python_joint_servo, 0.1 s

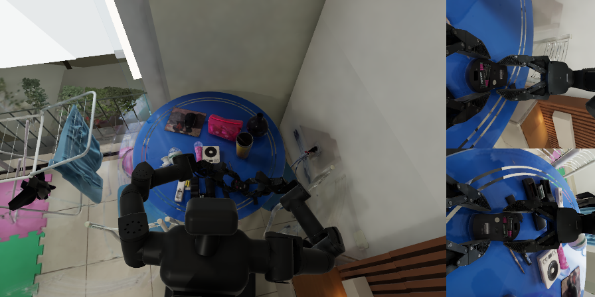R joints -13 -49 32 -100 -13 18 54, 415 -142 25, 13 71 -69, 99 -17 0, 57. L joints -64 23 -100 -67 44 -6 -40, 422 -99 32, -13 -83 -54, -99 16 -2, 66. Camera -129 -42 1389, 49 2 -87, 9 -100 2
right.servo_j([-0.220, -0.863, 0.553, -1.740, -0.223, 0.307, 0.940])
right.gripper.move(0.057)
left.servo_j([-1.116, 0.409, -1.751, -1.173, 0.772, -0.113, -0.693])
left.gripper.move(0.066)

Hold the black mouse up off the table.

right.gripper.move(0.044)
left.servo_j([-1.114, 0.408, -1.751, -1.169, 0.772, -0.116, -0.694])
left.gripper.move(0.052)
